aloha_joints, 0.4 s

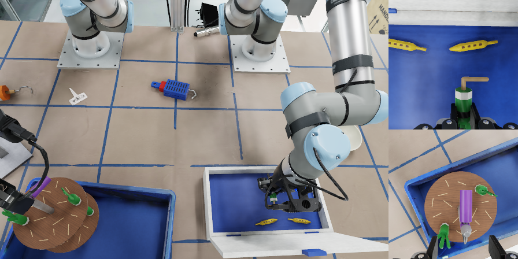R joints 87 -53 38 -75 -89 203, 749 -287 339, -1 1 -100, 45 89 1, 62. L joints -86 -120 -85 -65 89 2, 673 285 104, 0 0 -100, 2 -100 0, 18. Camera 878 10 813, -50 6 -86, 2 100 6
[-1.495, -2.090, -1.489, -1.137, 1.560, 0.035, 0.20, 1.517, -0.924, 0.658, -1.315, -1.557, 3.539, 0.71]

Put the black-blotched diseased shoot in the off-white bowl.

[-1.495, -2.074, -1.467, -1.173, 1.560, 0.035, 0.00, 1.517, -0.906, 0.584, -1.258, -1.557, 3.539, 0.89]
